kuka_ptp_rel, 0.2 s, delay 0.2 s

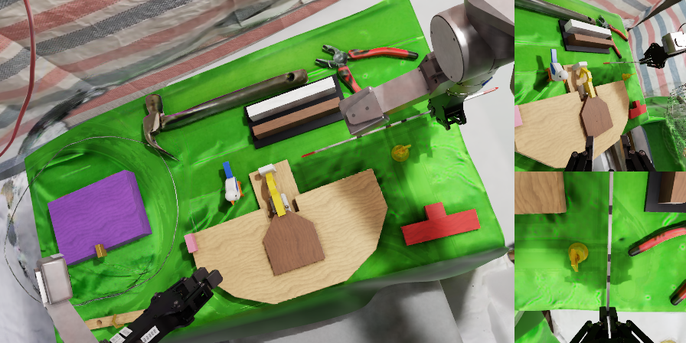R joints 31 30 -50 -55 -37 14 65, 421 -280 52, 0 0 -100, 100 0 0, 3. L joints 26 31 14 -103 -52 36 -18, 283 100 155, 40 -73 -56, -24 -67 70, 32. Camera 278 -105 713, 21 16 -96, -29 -93 -22

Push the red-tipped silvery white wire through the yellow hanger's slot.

R: PTP_REL {A1 -2.44, A2 3.88, A3 -2.36, A4 -8.38, A5 2.01, A6 4.25, A7 -0.37}
R: GRIP(0.0)
L: GRIP(32.5)
